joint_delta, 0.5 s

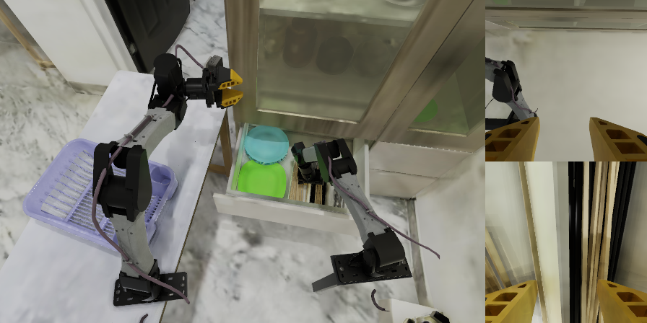R joints 9 189 126 -35 19 28, 416 -297 -346, -8 -34 -94, -28 -89 35, 51. L joints -16 120 94 30 80 -95, 440 20 291, -9 -100 0, 3 0 100, 42. Camera -87 43 860, 47 -2 -88, -9 -100 -2

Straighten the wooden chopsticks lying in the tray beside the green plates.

R491514530483501491499 L500500500500500500501
